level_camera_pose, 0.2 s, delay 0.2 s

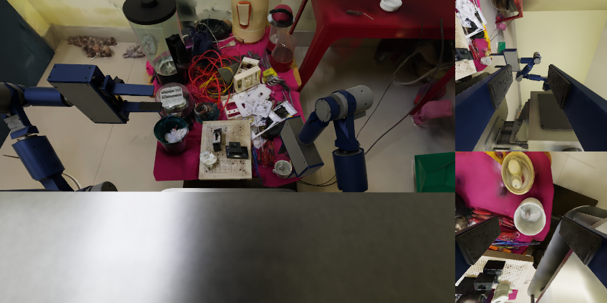R 201 634 240, 1 100 -1, 25 -1 -97, 84. L -176 365 297, 100 3 -1, 3 -100 -1, 50. Base. Head 0 66. Camera 723, 0 91 41, 100 0 0
R550659310501600499525499403084 L456591324600503499503400499050 B500500500 E500500

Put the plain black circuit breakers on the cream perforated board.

R550663310500600500525500403084
